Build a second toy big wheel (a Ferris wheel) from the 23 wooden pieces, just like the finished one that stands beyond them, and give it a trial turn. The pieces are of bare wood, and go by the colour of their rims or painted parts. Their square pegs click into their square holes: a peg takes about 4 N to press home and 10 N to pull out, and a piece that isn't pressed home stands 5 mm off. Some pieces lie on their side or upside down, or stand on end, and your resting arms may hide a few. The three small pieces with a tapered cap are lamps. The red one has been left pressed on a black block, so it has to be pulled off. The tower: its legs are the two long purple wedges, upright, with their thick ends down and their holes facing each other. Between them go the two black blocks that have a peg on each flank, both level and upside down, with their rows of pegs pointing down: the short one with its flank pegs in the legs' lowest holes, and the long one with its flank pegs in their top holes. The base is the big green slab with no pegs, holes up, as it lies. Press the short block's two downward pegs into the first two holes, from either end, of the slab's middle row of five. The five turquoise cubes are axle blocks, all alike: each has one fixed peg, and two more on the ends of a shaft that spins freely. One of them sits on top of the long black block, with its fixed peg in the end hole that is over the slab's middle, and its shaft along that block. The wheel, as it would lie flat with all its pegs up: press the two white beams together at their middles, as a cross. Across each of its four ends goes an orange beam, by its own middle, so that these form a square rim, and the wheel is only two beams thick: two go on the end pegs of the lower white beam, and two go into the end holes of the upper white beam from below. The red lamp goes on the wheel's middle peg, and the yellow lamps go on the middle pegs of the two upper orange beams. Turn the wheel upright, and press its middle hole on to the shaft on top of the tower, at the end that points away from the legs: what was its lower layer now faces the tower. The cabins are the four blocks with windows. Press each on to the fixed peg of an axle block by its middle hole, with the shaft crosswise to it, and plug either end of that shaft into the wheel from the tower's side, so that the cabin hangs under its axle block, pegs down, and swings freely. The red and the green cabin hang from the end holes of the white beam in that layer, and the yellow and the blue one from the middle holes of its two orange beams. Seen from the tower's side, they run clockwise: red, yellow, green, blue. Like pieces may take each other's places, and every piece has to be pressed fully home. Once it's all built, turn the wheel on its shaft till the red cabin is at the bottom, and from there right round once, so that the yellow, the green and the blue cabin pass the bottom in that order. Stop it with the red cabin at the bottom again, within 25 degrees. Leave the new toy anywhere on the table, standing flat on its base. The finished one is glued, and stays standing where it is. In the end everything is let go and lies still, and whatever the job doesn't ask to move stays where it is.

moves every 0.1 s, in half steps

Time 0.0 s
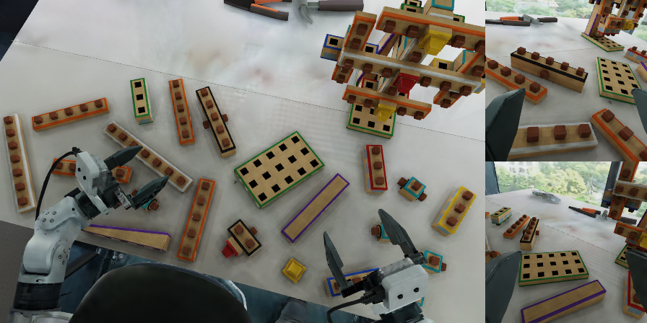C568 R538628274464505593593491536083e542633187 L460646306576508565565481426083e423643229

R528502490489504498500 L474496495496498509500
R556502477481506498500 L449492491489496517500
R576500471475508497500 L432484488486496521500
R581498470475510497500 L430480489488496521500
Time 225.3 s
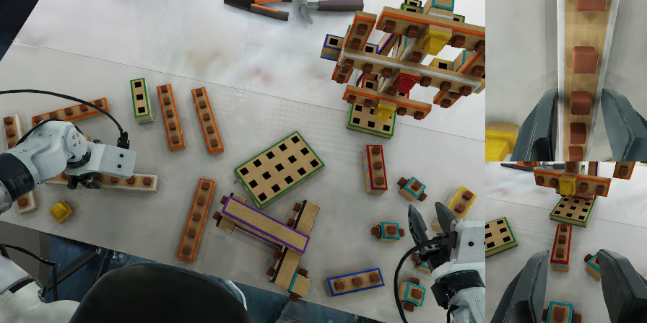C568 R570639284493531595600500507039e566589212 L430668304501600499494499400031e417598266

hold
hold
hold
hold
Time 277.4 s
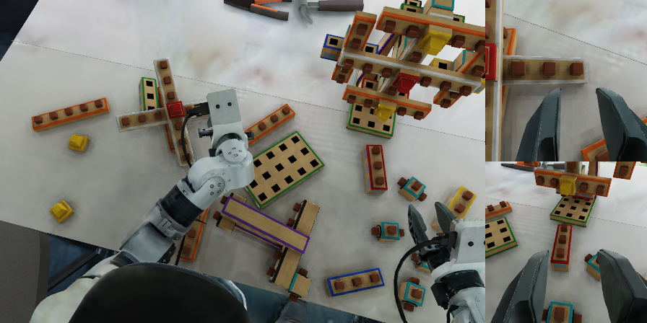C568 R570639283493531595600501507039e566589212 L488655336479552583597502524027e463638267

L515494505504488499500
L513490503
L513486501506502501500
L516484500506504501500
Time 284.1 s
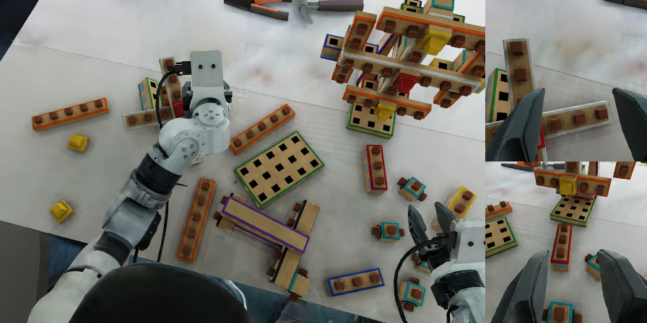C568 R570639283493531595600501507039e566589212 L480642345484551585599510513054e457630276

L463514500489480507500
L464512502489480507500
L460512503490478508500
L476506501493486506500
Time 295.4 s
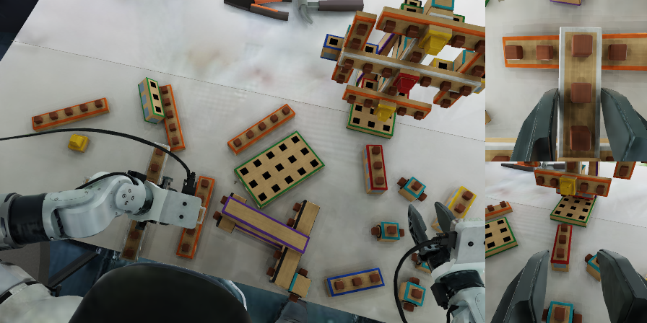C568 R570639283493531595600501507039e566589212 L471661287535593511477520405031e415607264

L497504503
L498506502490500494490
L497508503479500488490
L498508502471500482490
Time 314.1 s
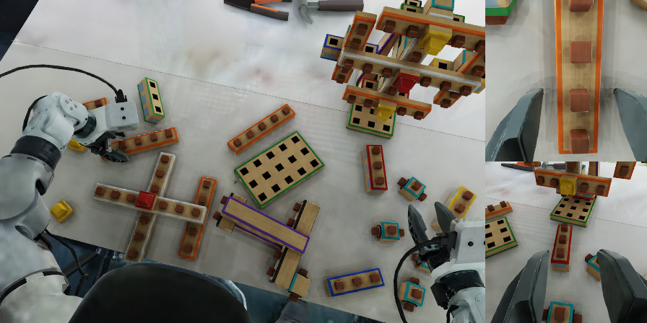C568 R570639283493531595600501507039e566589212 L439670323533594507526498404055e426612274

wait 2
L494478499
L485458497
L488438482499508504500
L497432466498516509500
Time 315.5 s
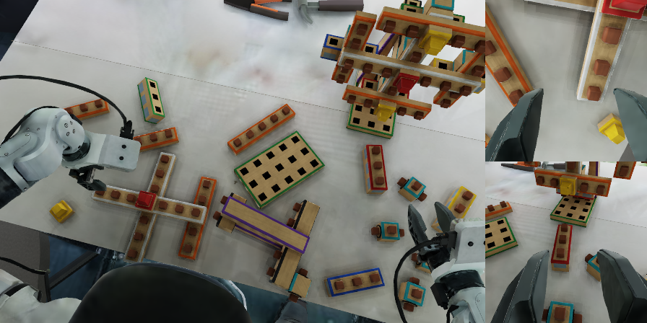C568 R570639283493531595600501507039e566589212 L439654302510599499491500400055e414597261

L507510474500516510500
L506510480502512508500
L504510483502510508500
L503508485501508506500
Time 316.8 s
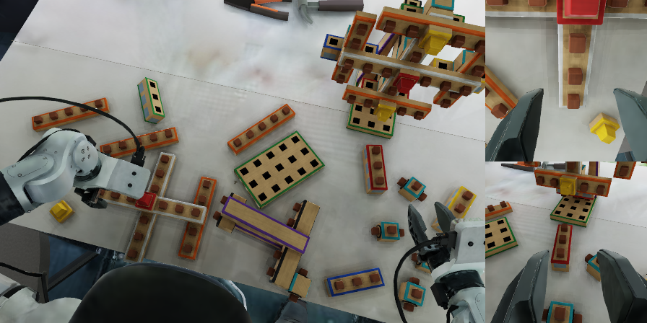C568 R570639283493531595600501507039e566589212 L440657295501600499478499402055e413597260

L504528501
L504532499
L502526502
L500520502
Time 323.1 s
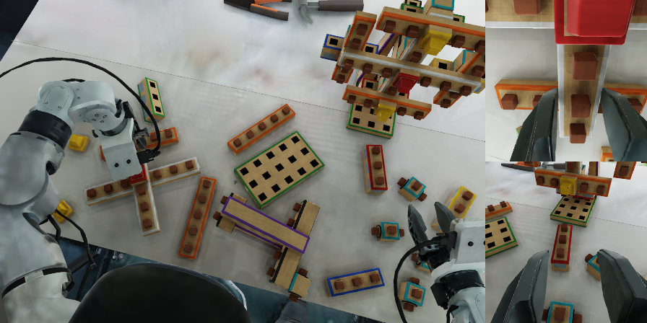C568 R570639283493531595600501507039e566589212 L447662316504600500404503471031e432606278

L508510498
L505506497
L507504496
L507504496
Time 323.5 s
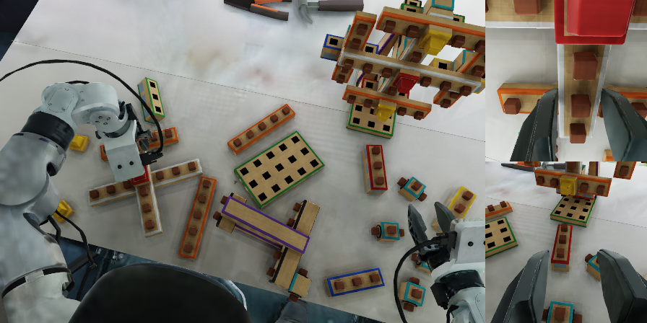C568 R570639283493531595600501507039e566589212 L448662315504600500404503471031e432606278

L507504496
L507502496
L509502496
L509502496
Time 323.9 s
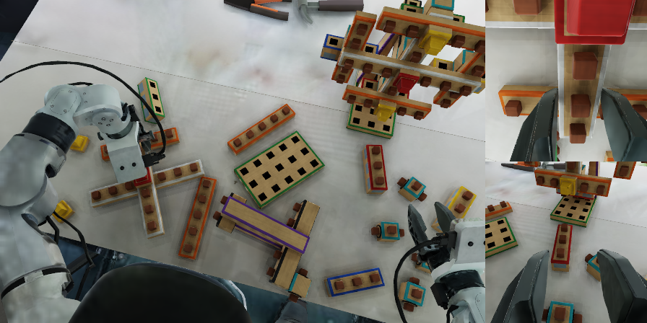C568 R570639283493531595600501507039e566589212 L449663315503600500404503471031e431606278

L507502496
L504502499
L504504499502500502490
L504506499503500505490
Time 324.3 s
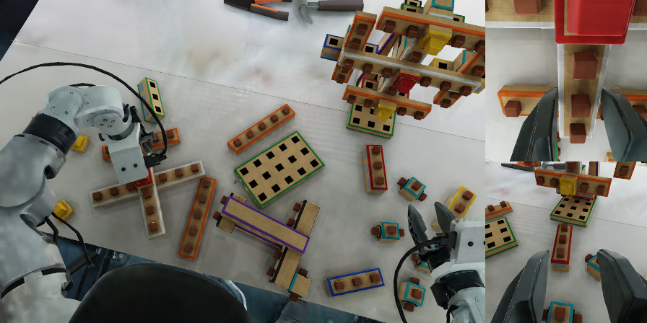C568 R570639283493531595600501507039e566589212 L449663315503600500404503471031e431606278

L504508499506502509490
L502508500507500511490
L494506501504500509490
L490506502
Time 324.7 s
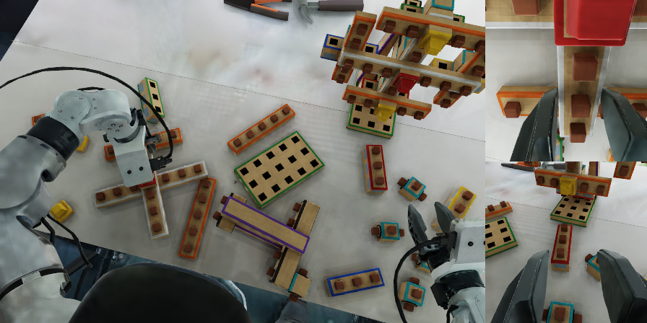C568 R570639283493531595600501507039e566589212 L450663315500600503404501471031e430606277

L488506501
L492506500
L494506499
L494506499
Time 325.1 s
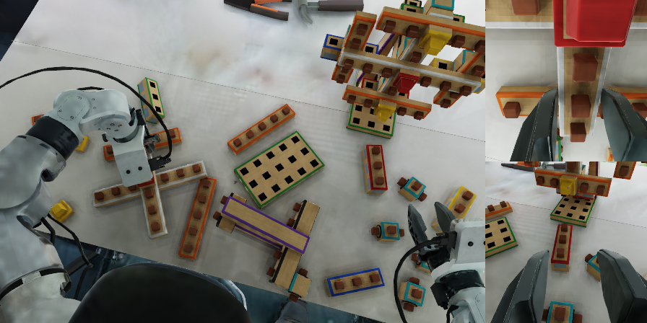C568 R570639283493531595600501507039e566589212 L450663315499600503404500472031e430606277

L496506499
L496504499
L498504498
L498502498
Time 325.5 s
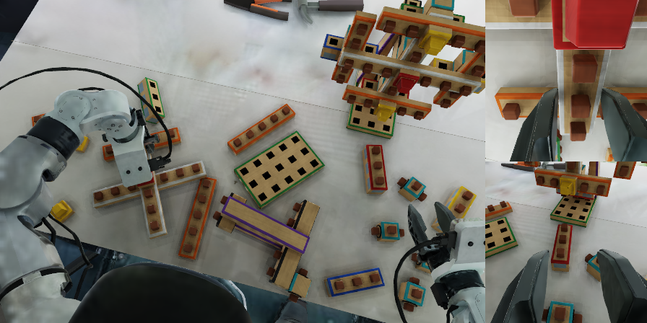C568 R570639283493531595600501507039e566589212 L449664315498600503404499472031e430606277

hold
hold
L498506498
L498508498
L497512497498500500490
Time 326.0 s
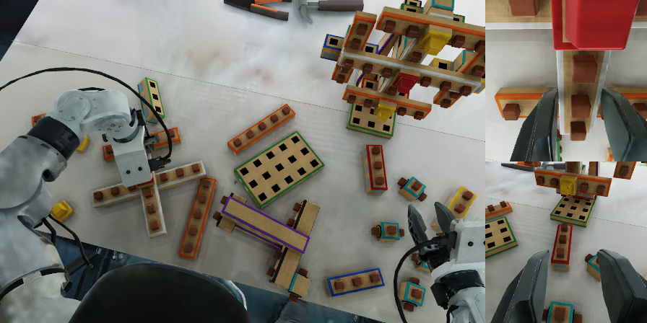C568 R570639283493531595600501507039e566589212 L449664315498600504404499472031e430606277

L497516495496500501490
L496520493494500501490
L497526488495502503490
L497526486495502503490
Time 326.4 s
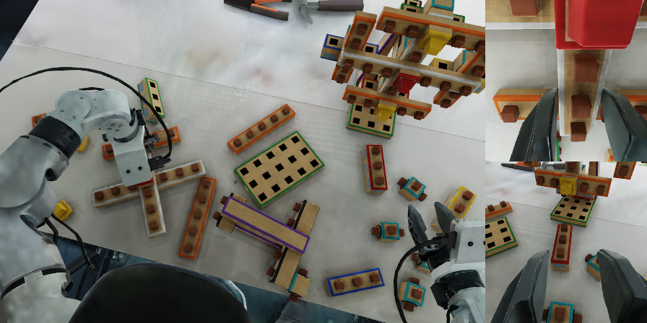C568 R570639283493531595600501507039e566589212 L449665315498600503404499472031e431607278

L499522488494502501490
L497520488494502501490
L498512492496500501490
L501506496500500500490
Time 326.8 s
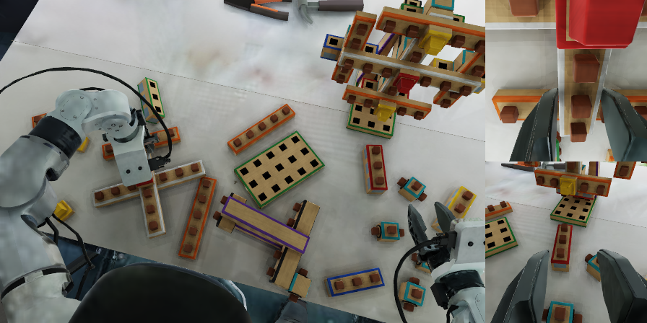C568 R570639283493531595600501507039e566589212 L449665315498600503404499472031e431607278

L501506496
L501508496
L499508496
L499508496
L499508496
L501508496
L501508496
L501508496
L499510494502500508504
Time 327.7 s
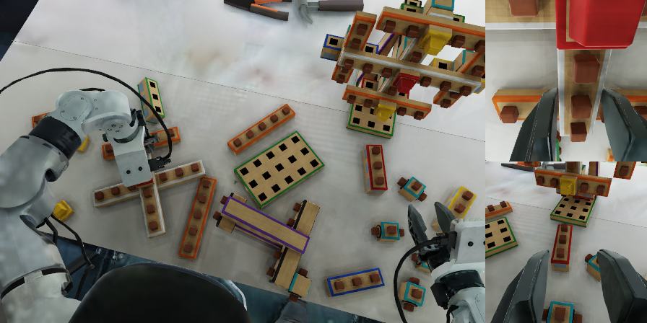C568 R570639283493531595600501507039e566589212 L449665316497600504404499472031e431607278

L499510494503502516500
L496518491501502514500
L495524487498502509500
L497526484495502503500
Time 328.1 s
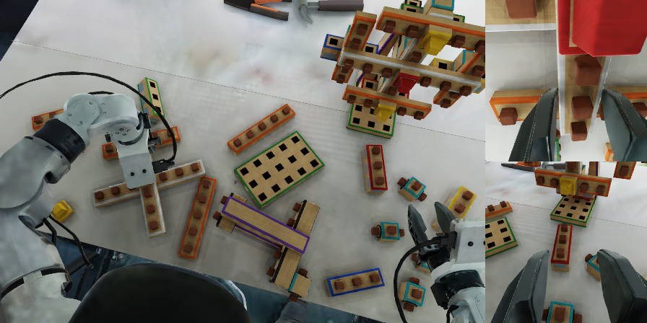C568 R570639283493531595600501507039e566589212 L449665316492599507404494472032e430607277

L497524486495502503500
L497524484492502502500
L498514492496500501500
L500506498500500500500
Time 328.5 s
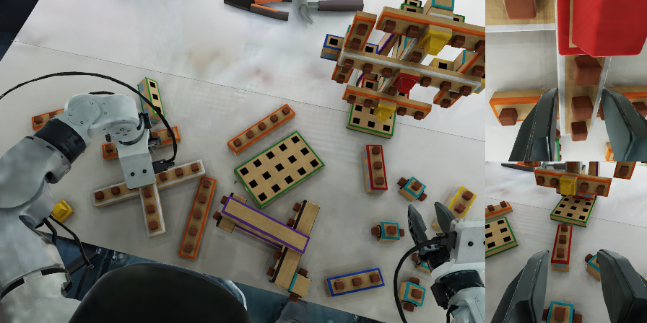C568 R570639283493531595600501507039e566589212 L449665316491599507404493472032e430607277

L500506498
L502506498
L499508496
L499508496
L499508496
L499508496
L499508496
L499508496
L499510494503500505490
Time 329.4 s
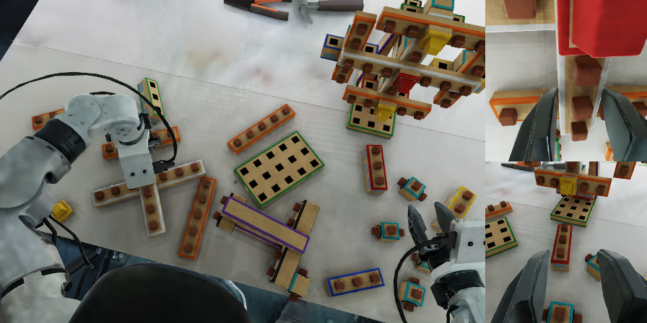C568 R570639283493531595600501507039e566589212 L449665316491599507404493472032e430607277

L498512492507502513490
L499522486501502512490
L500530480493504508490
L499534478491504504490
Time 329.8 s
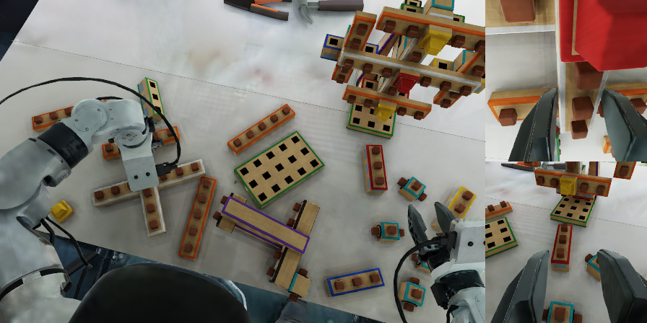C568 R570639283493531595600501507039e566589212 L449665316486598511405489472032e430606277

L499534478490504502490
L500532480490504502490
L499518488496502501490
L500504498500500500490
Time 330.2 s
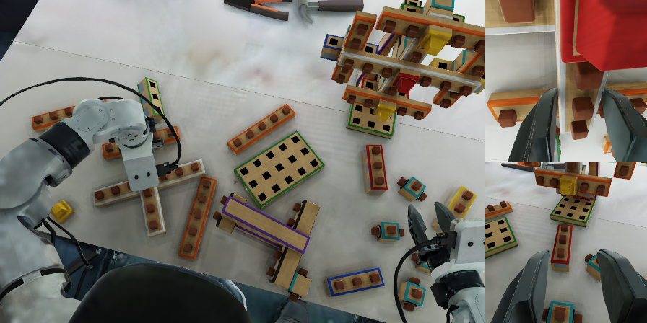C568 R570639283493531595600501507039e566589212 L449665316485598511405489472032e430607277

L501506496
L499508496
L501510496
L501510494
L501510494
L501510494
L501510494
L501510494
L501510494503500505504
L500512492507502513500
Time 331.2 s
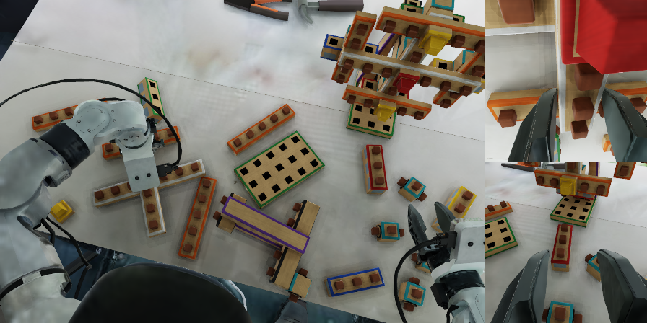C568 R570639283493531595600501507039e566589212 L449665316483598513405487472033e430607277

L500524484500504510500
L501534475493504504500
L502540473488504501500
L502538473488506501500
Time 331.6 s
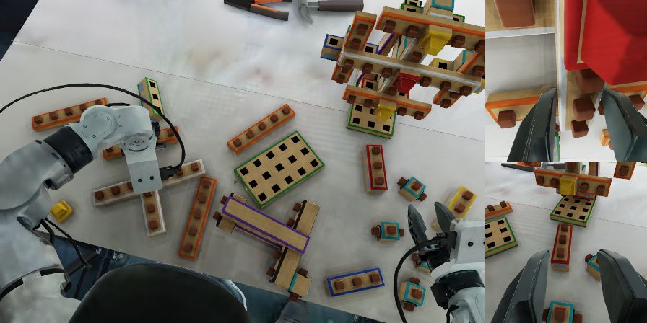C568 R570639283493531595600501507039e566589212 L449666316479597515405484472033e429607277

L501536475487504499500
L499520488496502499500
L498504500502498500500
L500506498
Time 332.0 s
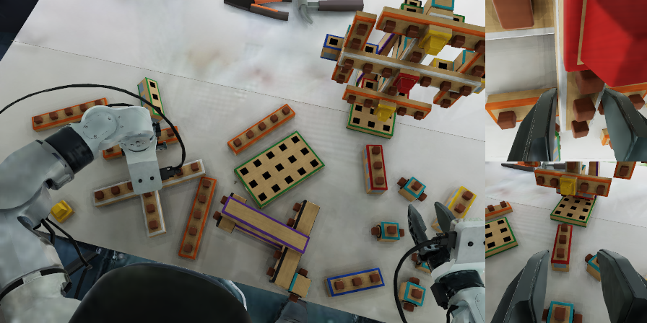C568 R570639283493531595600501507039e566589212 L449666316479596516405484473033e430607277

L499508494
L499510494
L499510494
L499510494
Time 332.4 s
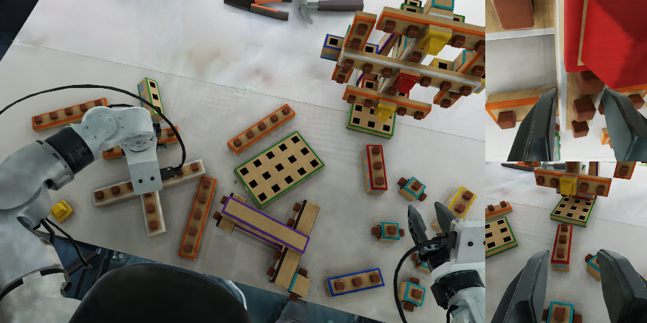C568 R570639283493531595600501507039e566589212 L449666316478596516405483473033e429607277

L501510494
L499510494
L501510494
L501510494497500497490
L499510494
L499510494
L499510494
L499510494
L499508494
L499508494
L499510494
L499510494
L499510494
L499508494
L499510494
L499510494
L499506496503498485490
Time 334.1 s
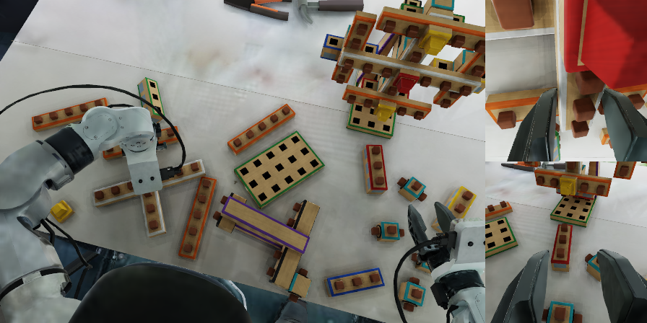C568 R570639283493531595600501507039e566589212 L449666316479596516405484472033e429607277

L502504498508498472490
L502502500509500465490
L502500500509500467490
L500494502505502478490
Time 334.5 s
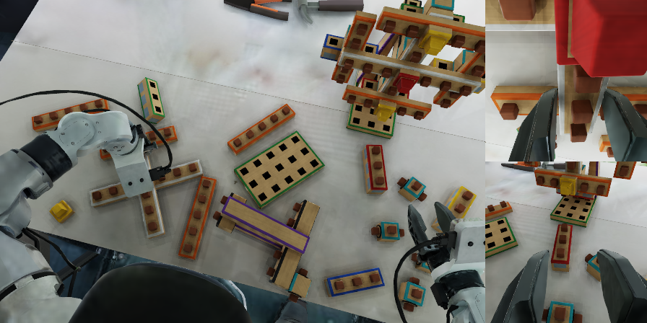C568 R570639283493531595600501507039e566589212 L447666316493598520405500470032e424606273

L496496499504502489490
L494498499
L492500500507502503490
L492502500511502512490
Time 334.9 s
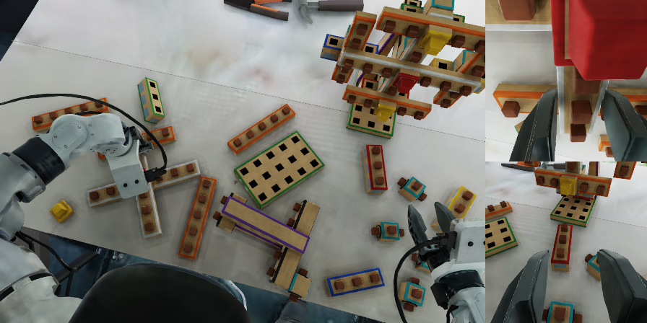C568 R570639283493531595600501507039e566589212 L446666316496597523404502472031e422606272

L494500499508500510490
L496500499505500505490
hold
hold
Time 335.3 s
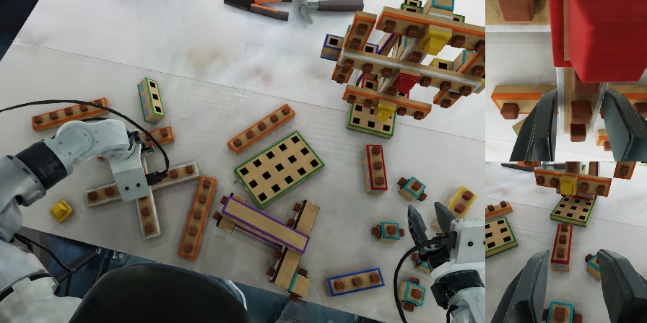C568 R570639283493531595600501507039e566589212 L446666316491596526404499472031e422606271

hold
hold
hold
hold
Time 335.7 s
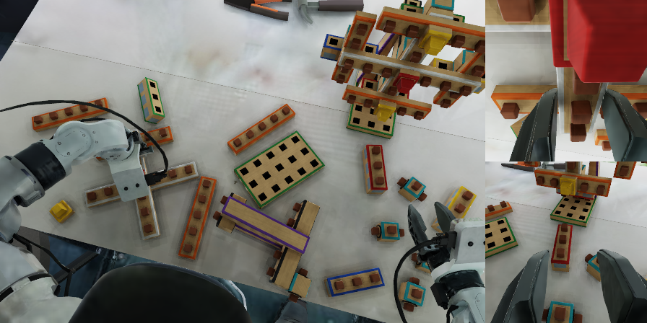C568 R570639283493531595600501507039e566589212 L445666316491596526404499472031e422606271

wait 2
L504502499492500500490
L505504497485500499490
L505508495487500499490
L507514492492502500490
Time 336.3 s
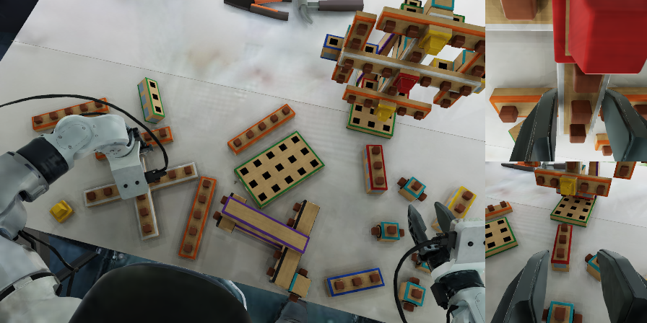C568 R570639283493531595600501507039e566589212 L445667316491597522404498471031e423606272

L506518489492504500490
L505522487490504500490
L507524484492504500490
L507520484492504502490
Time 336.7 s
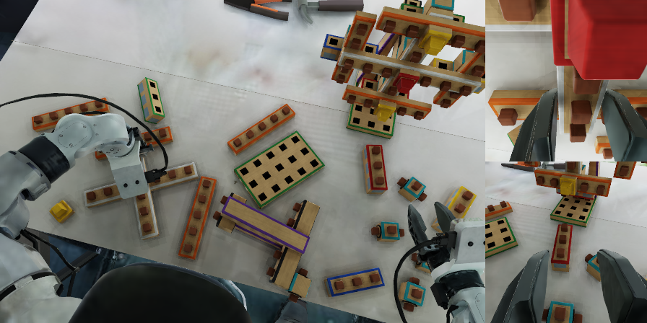C568 R570639283493531595600501507039e566589212 L445667316492598520404498472031e423606273

L507518484494504501490
L505510493498502500490
L506500501502500500490
L504502501
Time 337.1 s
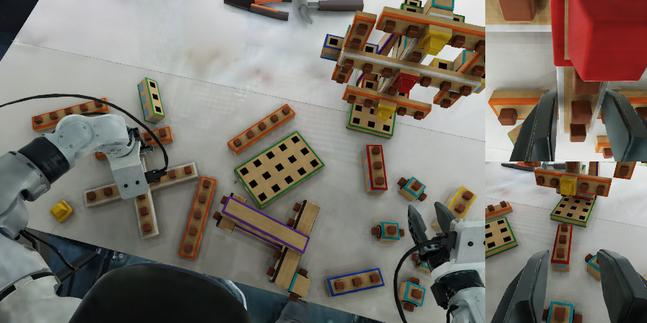C568 R570639283493531595600501507039e566589212 L445667316491597521404498471031e423606273

L506504499
L506504499
L506504499
L506504499
L506504499
L506504499
L506504499
L504502499500500500525
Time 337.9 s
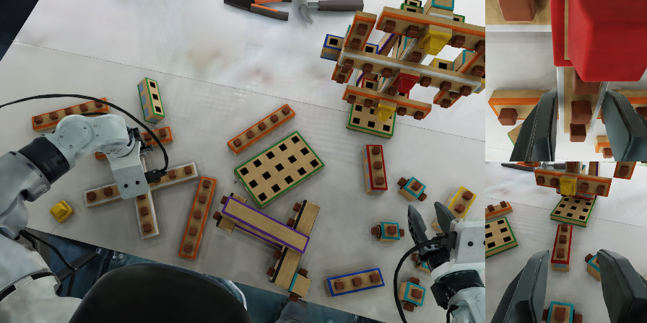C568 R570639283493531595600501507039e566589212 L445668316491597521404498471035e423606273

L502502500500500500525
L504494499500502500516
L502486502
L506458490500500498500
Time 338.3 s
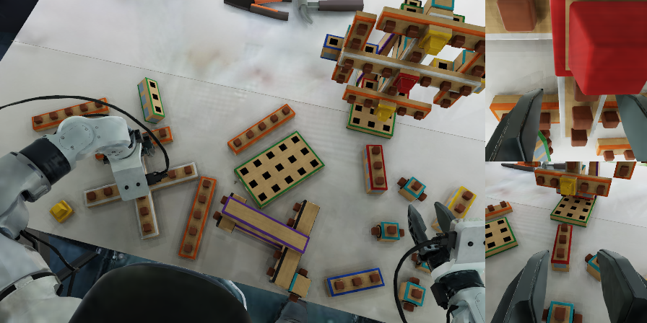C568 R570639283493531595600501507039e566589212 L445668315491598520404497472055e423606273

L508430482
L521440456486500491500
L528464434475500487500
L524482443475502489500
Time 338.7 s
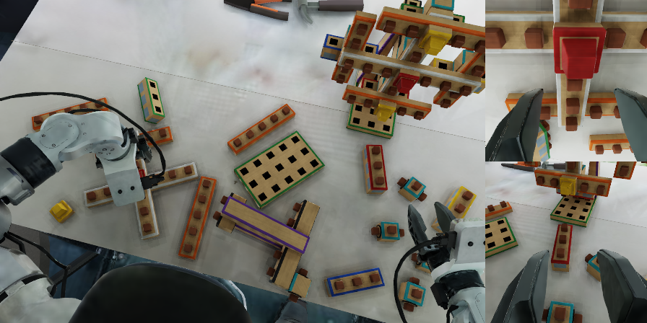C568 R570639283493531595600501507039e566589212 L447659307494599511404497471055e420602270

L524484443477500489500
L522488444477500489500
L522488444477500487500
L515492464484500491500
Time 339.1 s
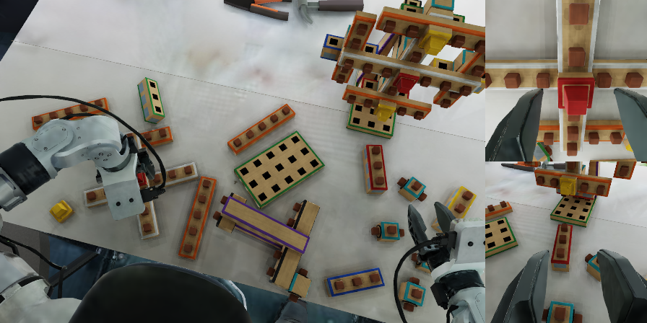C568 R570639283493531595600501507039e566589212 L450658297499600497404499472055e419601268

L512494471486500493500
L510496471487500495500
L510496469487500495500
L507496474489498496500
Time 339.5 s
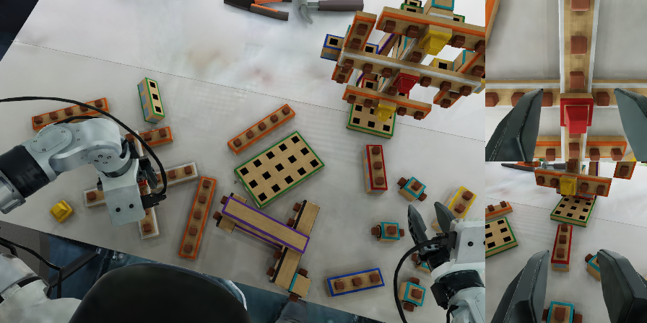C568 R570639283493531595600501507039e566589212 L452657293502599490404499472055e418601268

L505496478491498496500
L506496480491498496500e500486498
L506496482491500496500e500486498
L506498480491500496500
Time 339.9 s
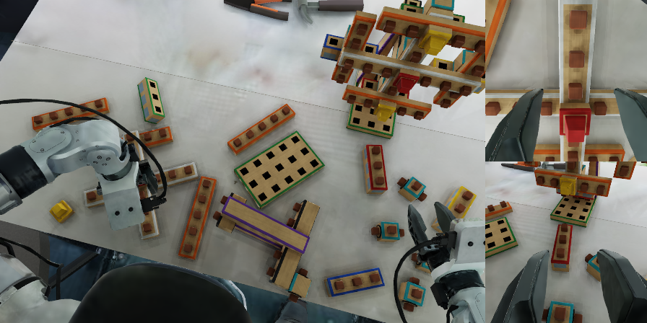C568 R570639283493531595600501507039e566589212 L452657290503599485404499472055e418599267

L504500481491500496500
L504496491
L503496495
hold
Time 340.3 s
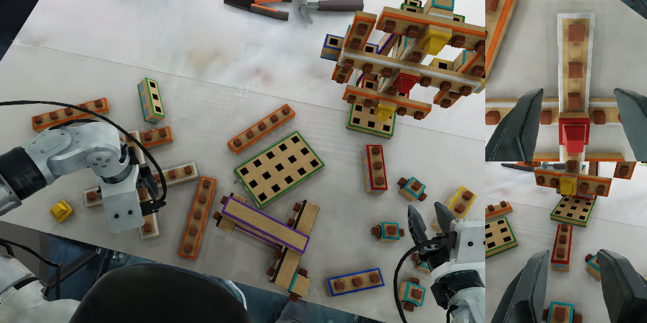C568 R570639283493531595600501507039e566589212 L453657288505598482404499472055e418599267

hold
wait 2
L502514500
L503526497502498500500
L502532500
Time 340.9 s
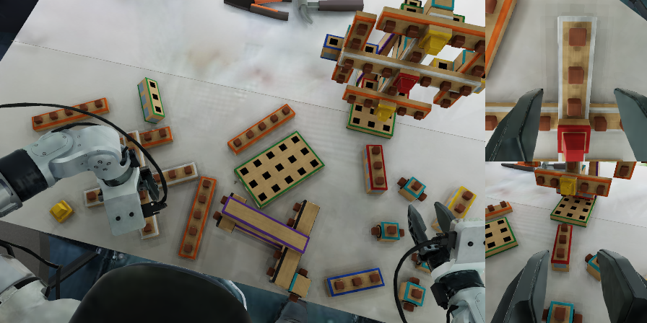C568 R570639283493531595600501507039e566589212 L453659287505598482404500471055e418600267

L502526500
L502522500
L502518500
L502518500
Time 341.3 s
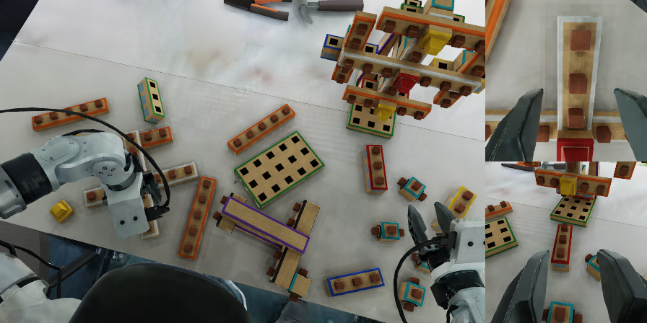C568 R570639283493531595600501507039e566589212 L453662287505598482404500471055e418601268

L502518498
L502520498
L502516500
L502510500
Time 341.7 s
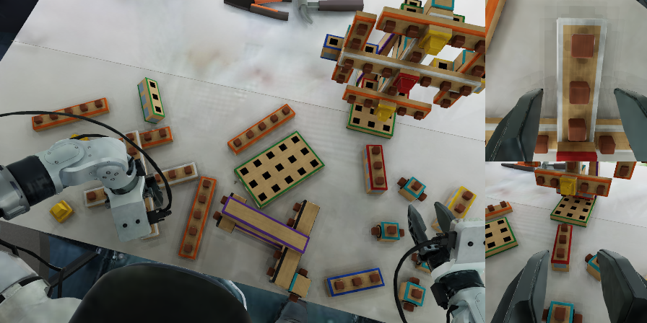C568 R570639283493531595600501507039e566589212 L453665286505598482404500471055e418602268

L500504502
L500502500500500500460
L500502500500500500460
L502502500500500500460
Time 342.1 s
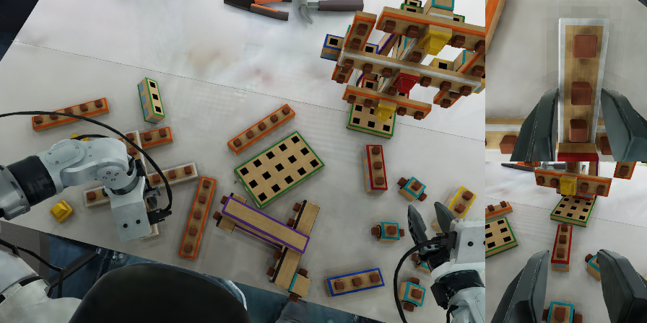C568 R570639283493531595600501507039e566589212 L454665287505598483404500471031e418602268

L500502500500500502470
L500502500500500502470
L500502500500500500470
hold
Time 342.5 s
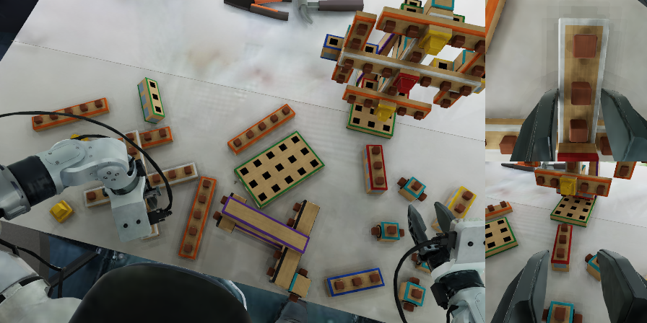C568 R570639283493531595600501507039e566589212 L454665286505598483404500471031e418602268

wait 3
L502474500500496502490
L506448501502492502490
L515434501508480500490
L521436503515468501490
